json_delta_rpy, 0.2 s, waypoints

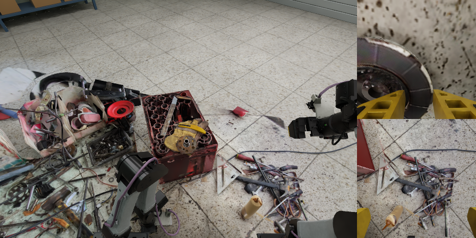R 283 -355 489, 48 1 -88, 1 -100 0, 94. L 98 223 35, 0 0 -100, -98 -18 0, 26. Camera -128 74 1007, 67 2 -74, 1 -100 -2

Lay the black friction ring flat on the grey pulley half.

{"right": {"position": {"x": 0.0, "y": 0.0, "z": 0.1}}, "left": {"position": {"x": 0.0, "y": 0.0, "z": 2.0}, "rotation": {"roll": 0.1, "pitch": 0.1, "yaw": -0.1}, "grip": 0.38}}
